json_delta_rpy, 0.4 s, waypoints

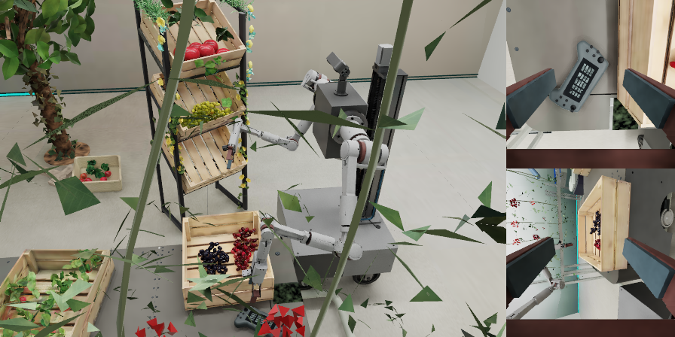R 540 -85 279, 25 91 -33, 0 -34 -94, 77. L 489 677 182, 17 -2 -98, -2 -100 1, 76. Camera 582 1624 1419, -8 -82 -56, -99 10 0

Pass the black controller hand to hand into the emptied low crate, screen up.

{"right": {"position": {"x": 0.2, "y": -0.2, "z": 0.2}, "grip": 1.00}, "left": {"position": {"x": -119.9, "y": 54.8, "z": -67.5}, "rotation": {"roll": 0.8, "pitch": 10.3, "yaw": 27.2}, "grip": 1.00}}
